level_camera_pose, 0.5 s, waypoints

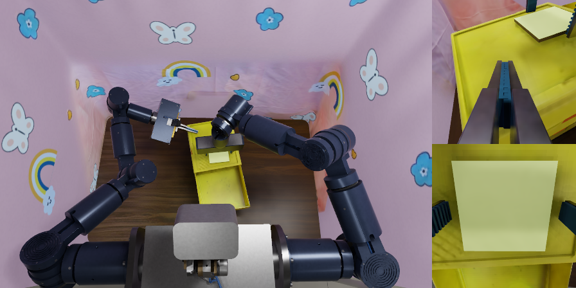R 16 1020 356, -1 99 10, 99 0 11, 92. L -80 1018 443, 91 40 -15, -23 15 -96, 0. Camera 1257, 1 93 36, 100 -1 0
R504755339499599510599500511092 L480754361591540485477515404000

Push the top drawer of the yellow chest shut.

R504748338498600509598501518092
